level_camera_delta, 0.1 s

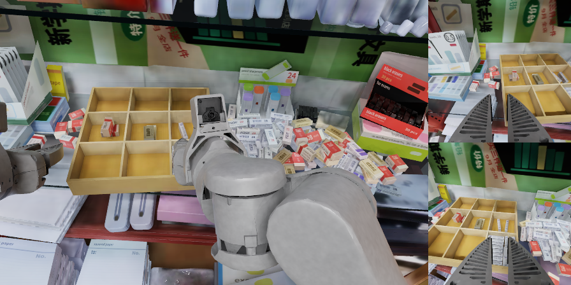R -11 441 402, -16 61 77, 98 0 21, 32. L -279 441 372, -4 62 78, 100 0 6, 32. Camera 568, 4 74 68, 100 -6 0

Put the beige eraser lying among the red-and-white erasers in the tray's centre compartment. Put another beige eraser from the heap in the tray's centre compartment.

done
